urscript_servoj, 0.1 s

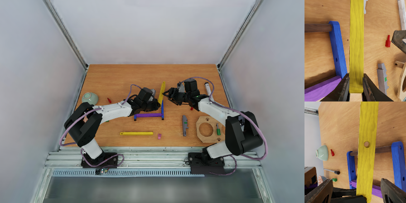R joints 20 87 50 -5 -30 51, 350 -90 147, 44 69 -58, -9 -60 -79, 56. L joints -44 100 57 -2 11 -47, 307 -36 104, 37 -63 -68, -17 -77 62, 14. Camera -107 4 858, 51 0 -86, 0 -100 0
servoj([0.3518, 1.5120, 0.8712, -0.0880, -0.5225, 0.8935]) # right
rq_move(102) # right
servoj([-0.7612, 1.7373, 0.9979, -0.0343, 0.2003, -0.8182]) # left
rq_move(217) # left

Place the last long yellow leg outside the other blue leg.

servoj([0.3733, 1.4882, 0.8826, -0.2691, -0.5568, 0.7072]) # right
rq_move(122) # right
servoj([-0.7018, 1.6763, 0.9366, -0.0371, 0.2501, -0.7801]) # left
rq_move(255) # left
